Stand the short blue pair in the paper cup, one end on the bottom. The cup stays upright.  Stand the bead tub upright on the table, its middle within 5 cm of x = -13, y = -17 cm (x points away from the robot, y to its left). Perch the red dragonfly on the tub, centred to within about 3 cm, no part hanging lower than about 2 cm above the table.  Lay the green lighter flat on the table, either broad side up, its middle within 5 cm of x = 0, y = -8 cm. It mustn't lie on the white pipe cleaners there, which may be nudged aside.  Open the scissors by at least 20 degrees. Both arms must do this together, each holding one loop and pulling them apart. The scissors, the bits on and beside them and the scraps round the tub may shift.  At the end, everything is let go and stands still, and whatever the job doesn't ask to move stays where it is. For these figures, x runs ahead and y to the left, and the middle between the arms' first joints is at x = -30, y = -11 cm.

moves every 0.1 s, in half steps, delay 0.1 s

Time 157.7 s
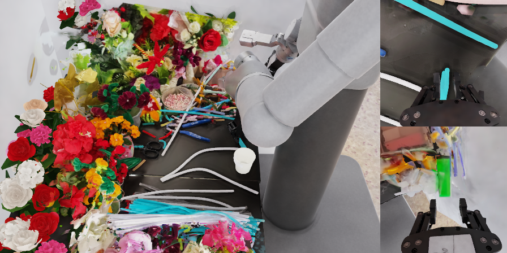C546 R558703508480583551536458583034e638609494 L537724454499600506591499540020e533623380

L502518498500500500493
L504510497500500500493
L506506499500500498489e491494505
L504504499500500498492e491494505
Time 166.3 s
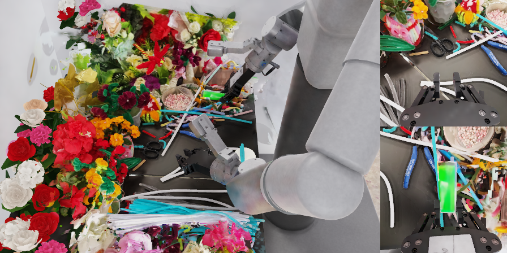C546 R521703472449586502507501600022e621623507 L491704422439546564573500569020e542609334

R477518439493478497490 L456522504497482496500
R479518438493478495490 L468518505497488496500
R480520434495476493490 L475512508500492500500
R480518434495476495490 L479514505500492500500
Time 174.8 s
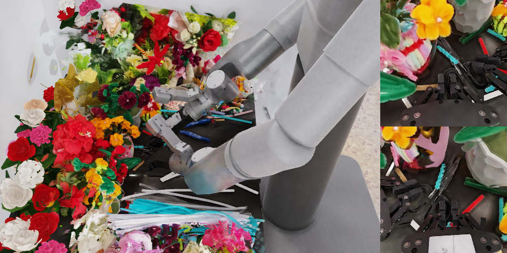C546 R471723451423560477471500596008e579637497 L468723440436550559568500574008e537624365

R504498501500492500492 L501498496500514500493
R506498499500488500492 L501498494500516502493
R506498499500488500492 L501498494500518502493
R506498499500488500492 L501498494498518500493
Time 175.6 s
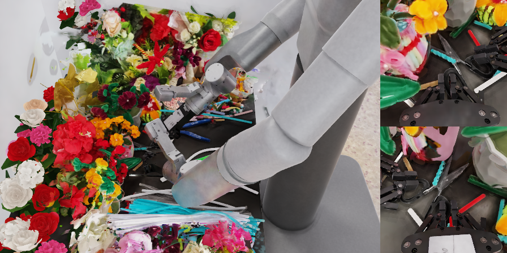C546 R473723452428560467458500591008e578636504 L469723438450549571582499558008e535623365

L496498499
hold
hold
hold
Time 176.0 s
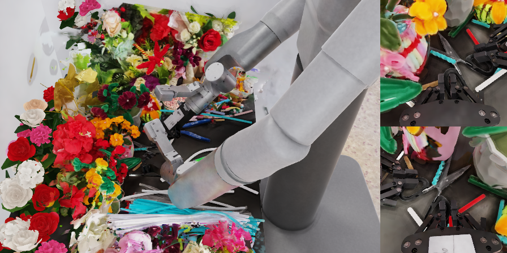C546 R473723452428560466457500590008e578636504 L469723438452550572583500556008e534622365

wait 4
R502500500500498500514 L500500498500500502514
R502498502500498500507 L497500496500500502507
R499498504 L499500496
R501500508 L501500496
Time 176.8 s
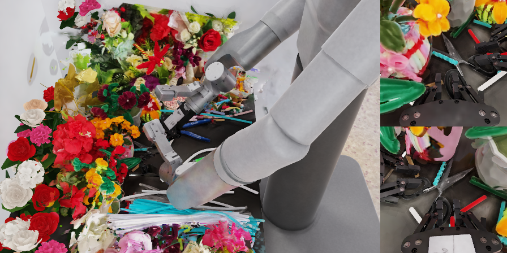C546 R473723451428560465456500590015e579636505 L468723437451550572583501556015e534621363

R503486510500510498500 L505484493
R508470511500518498500 L510470488
R519462507501522494500 L529466474
R529462508501526490500 L545470461
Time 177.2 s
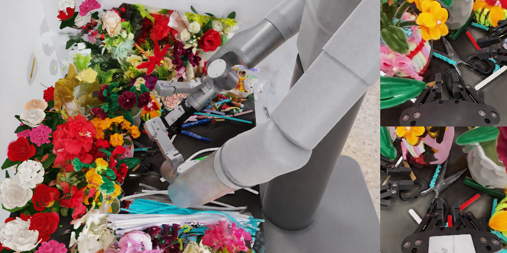C546 R475717454426563475468499595015e584636504 L472717434451549572583501556015e534618355

R523468503499520494500 L542484466
R523474509501516492500 L537482464
R527474520503520490500 L540472458
R525472517501520492500 L538476452
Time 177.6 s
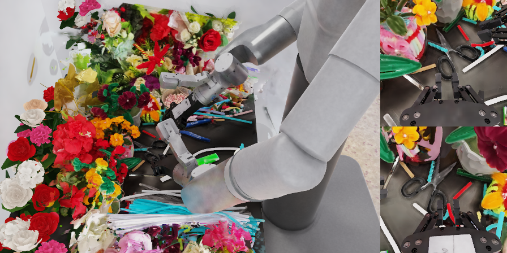C546 R480711456427567486481500598015e591636502 L480713426451550572583501556015e536612344

R525482523500516488506 L531472451
R525486535500516486506 L528466445
R522486541500516488500 L526464440
R524492543500514488500e518494510 L526464440
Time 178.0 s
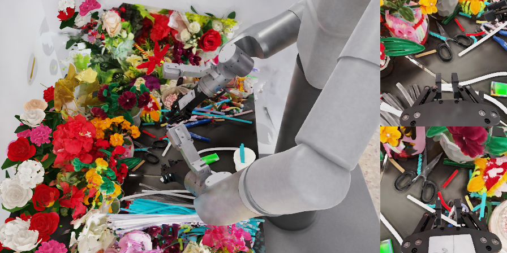C546 R485708461432573493490501599020e596635501 L485707417452550572583500555015e540606334

R523494547500512486500e512494512 L524462440
R519496550502510486500 L521468436
R511496537503508492500 L514480456
R510498529501508494500 L513484466
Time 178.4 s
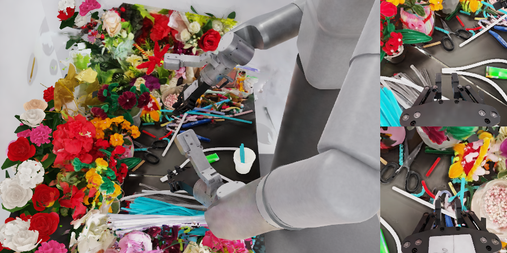C546 R489707469439579498498501600020e599634502 L490700406451550572583500556015e545598325

R514500528501508492500 L514482470e525482476
R512498527501508492500 L512482468e525482478
R509498521499506494500 L510486474
R507500517 L509490480
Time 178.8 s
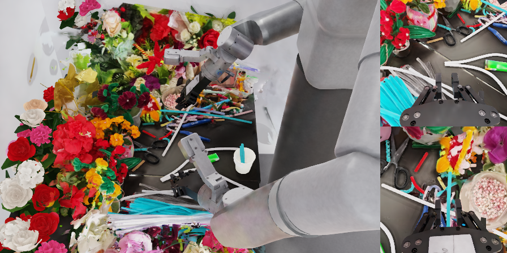C546 R490707473442582500502501600020e600634502 L492697400451550572583501556015e548595321

R507500517501504496500 L508490485
R506500515501504496500 L506492487
R504500512e497498510 L505494489
R506502511499502496500e498498512 L505494491
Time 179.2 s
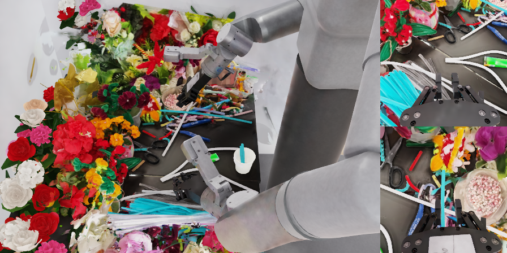C546 R492707475444583501503501600020e600634502 L492695398451550572583501556015e549593320

R504500512 L505492491
R500496512502502498500 L505492489
R502498512 L503496493
R501498506 L502498498
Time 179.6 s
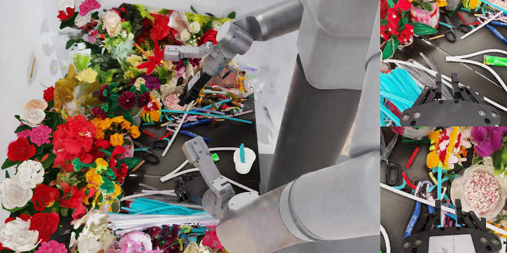C546 R492706477446584502504500600020e600634503 L493694397451550572583501556015e550592319

hold
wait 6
R491516505
R481532509
R475536512
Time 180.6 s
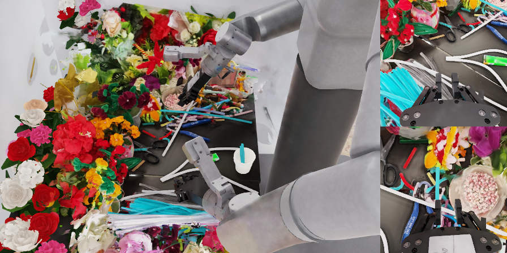C546 R490711478446584502504500600020e598634504 L493694397451550572583501556015e550592319

R475534512
R483532507
R488528504
R492526501
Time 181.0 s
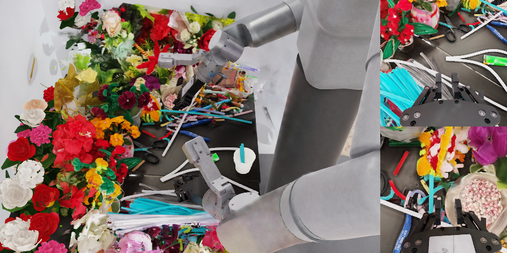C546 R487717479446584502505500600020e594635504 L493694397451550572583501556015e550592319

R492524501
R496514501500500500480
R500508500500500500480
R504506501502500500490
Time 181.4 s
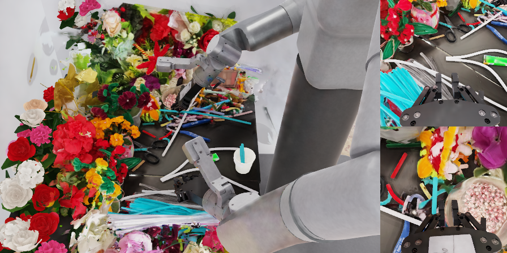C546 R486718479445583502505501600010e592636503 L493694397451550572583501556015e550592319

R504506501502500498491
R504506501500500498491
R504506501500500498491
R504506501
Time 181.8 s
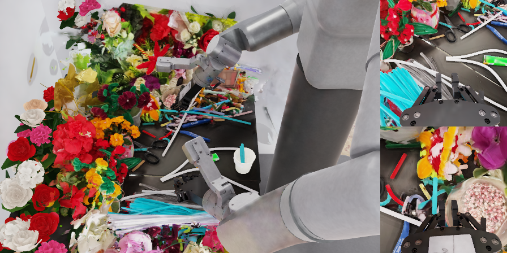C546 R486718479445583503505500600010e592635503 L493694397451550572583501556015e550592319

R504506501
R504490499
R504474499
R502462498
R497456496
R499452492500500502493
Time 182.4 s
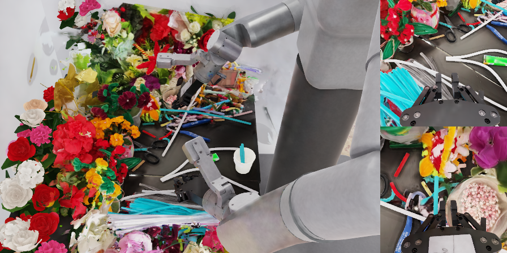C546 R487713479446584503505500600006e594635503 L493694397451550572583501556015e550592319

R501450490500500502494
R503448479
R506448475498498502500
R511446466498496502500e512496500
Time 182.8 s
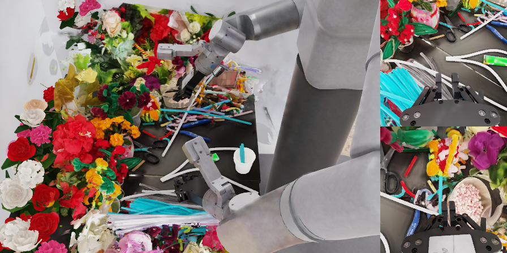C546 R489704476447584503504499600003e597635502 L493694397451550572583501556015e550592319

R514446458498494502500
R513442452499490504498
R516440455499490504498
R510464474498494502498
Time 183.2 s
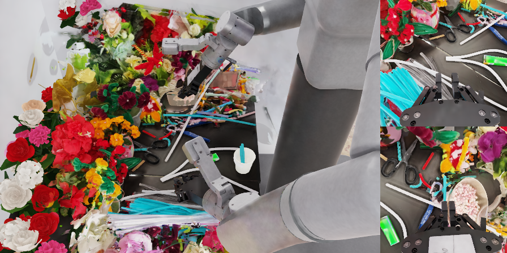C546 R493693467446584499498500600003e600634501 L493694397451550572583501556015e550592319

R501486490
R498496500
R496496501
R496496501
R496496501
R496496501
R496496501
R498496500
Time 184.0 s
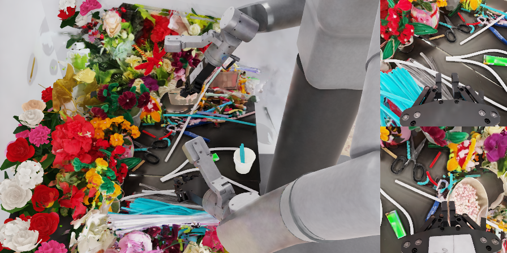C546 R493692467446584499498500600003e601634501 L493694397451550572583501556015e550592319

hold
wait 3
R500500500e502500500
R498500502501500504498e506498499
R496498503499500508498e512496498
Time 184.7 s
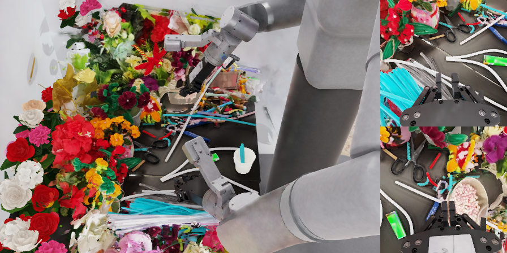C546 R492691467444583499498500600003e601634501 L493694397451550572583501556015e550592319

R498498502499498508498e518494497
R495494505502496512498e524492497
R494492503500494516498e530490496
R498490500501492518498e534488495
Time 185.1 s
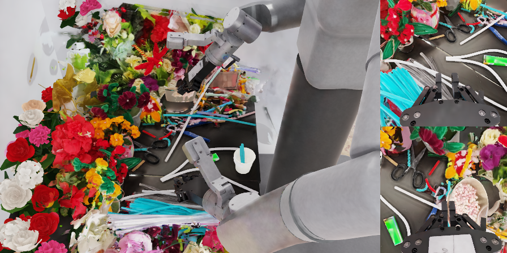C546 R491689468436576497494499600003e606632500 L493694397451550572583501556015e550592319

R502488498505488520498e538486495
R505488491505482520498e540484494
R510488486507478519498e542482494
R518490483511474519498e544478494
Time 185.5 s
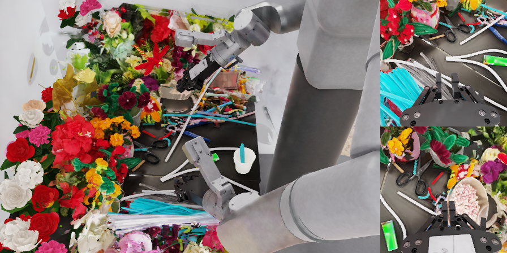C546 R491686466426567492483493598003e613629499 L493694397451550572583501556015e550592319

R531494473510466515498e544476494
R542500468512462510498e544474494
R552506466515460508498e542472494
R563514461517456506498e542472494
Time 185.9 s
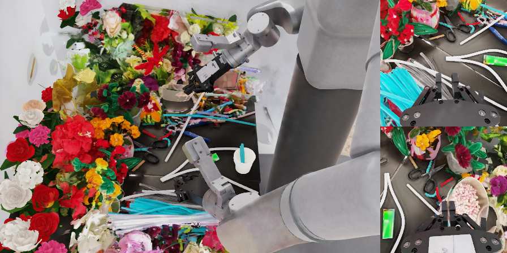C546 R499686458425561475454479586003e622624498 L493694397451550572583501556015e550592319

R575522461518454501498e540470494
R586530463520454495498e538470495
R590536469519456491498e534472495
R594538476519456489498e531472493
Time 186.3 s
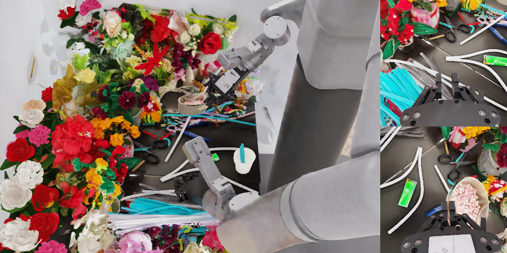C546 R517692451438568461428470562003e629618497 L493694397451550572583501556015e550592319

R597540484518458487498e527474494
R592538491518464487498e526476496
R584534496516468488498e522478497
R570526498512474488498e516482498
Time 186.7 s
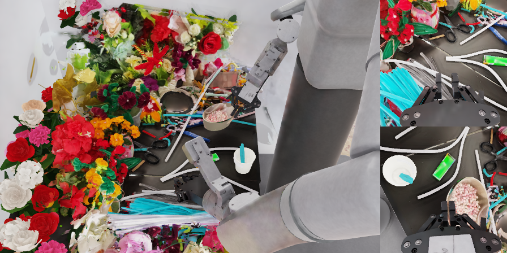C546 R534699450455578456412471538003e633614497 L493694397451550572583501556015e550592319

R553520502509482491498e512488498
R533512501505490495498e508492499
R514506500e504496497
R506502497
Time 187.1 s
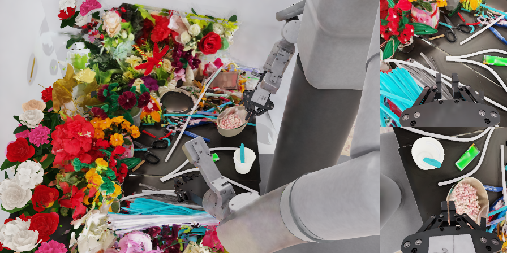C546 R539701450460580456409472532003e635613496 L493694397451550572583501556015e550592319

R506500497
R506500497
R506500497
R504500497
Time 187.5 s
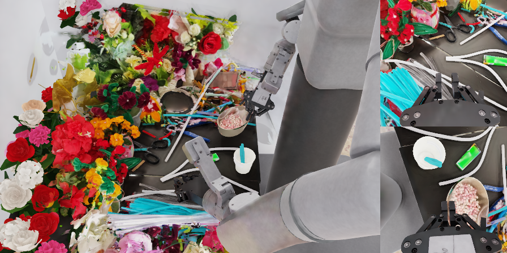C546 R539701450460581456409472531003e635612496 L493694397451550572583501556015e550592319

R502500500
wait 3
R500520500
R500538502
R500546502e479520519
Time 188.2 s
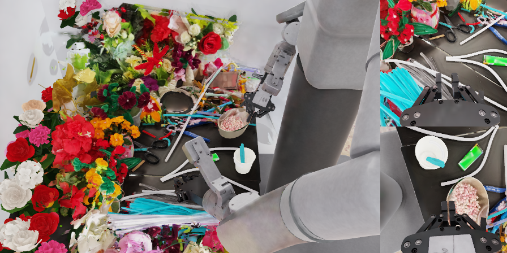C546 R540705450460581456409472531002e634613497 L493694397451550572583501556015e550592319

R498544502e477522524
R506542501
R510538501
R514532498
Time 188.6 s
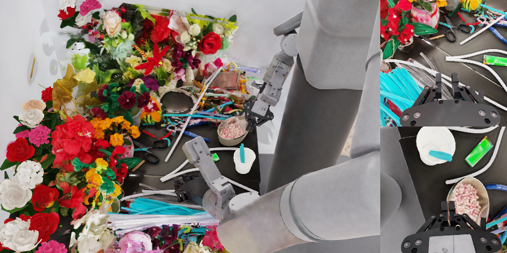C546 R540713450459580456409471531003e631616499 L493694397451550572583501556015e550592319

R516532502
R519532503e490506516
R517532504e490508518
R513526506501498496516
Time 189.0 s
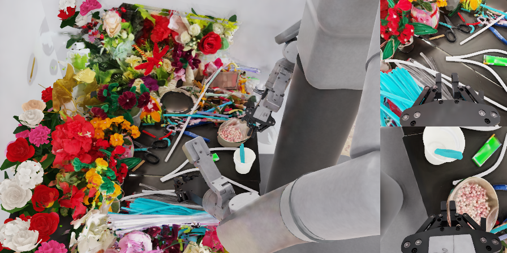C546 R542717449459580455410471531005e630617500 L493694397451550572583501556015e550592319

R509518505501498496516
R503508504502500500512
hold
R502478502
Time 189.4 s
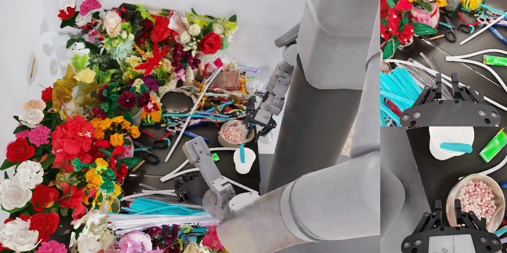C546 R543719450460580456409472531019e630617501 L493694397451550572583500556015e550592319

R504452501
R481432511500512498500
R461426522497522496500
R436428530497528496500
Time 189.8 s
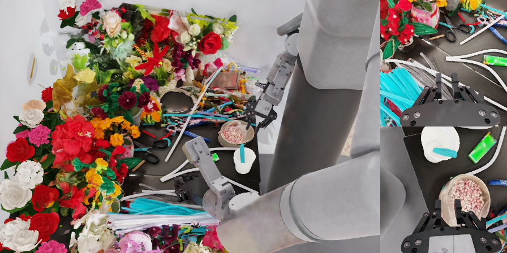C546 R540707452459581458411474538019e632615500 L493694397451550572583500556015e550592319

R423436539499530496500e487516494
R419452538500522498540e472528504
R426468535502514502540
R430476536502514502530
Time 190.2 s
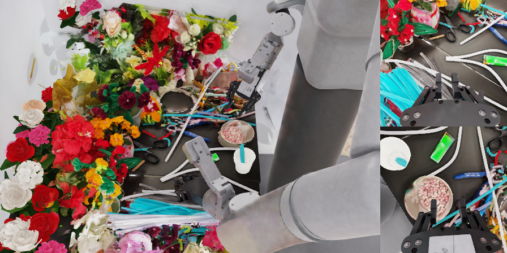C546 R526697459455583466418477552051e629618499 L493694397451550572583500556015e550592319

R456484520500508500512
R453484523500508500500e468524517
R443482528502512498500e458530518
R430476534504512499500
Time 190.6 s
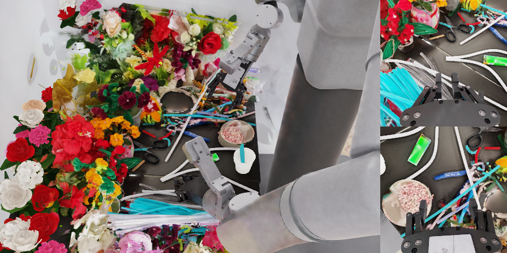C546 R517694465454584470422478558062e623622499 L493694397451550572583500556015e550592319

R453482521500506502500
R453484523500508502500
R446484530502512498500
R430478536502514500500e441530513
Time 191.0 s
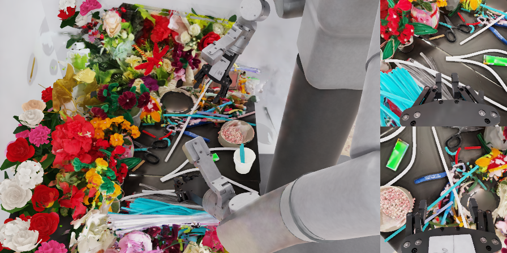C546 R505690470453584474426479564062e615628501 L493694397451550572583500556015e550592319

R453484523502508500500e460518516
R455486525502506500500
R445484528502510498500
R432478536502514500500
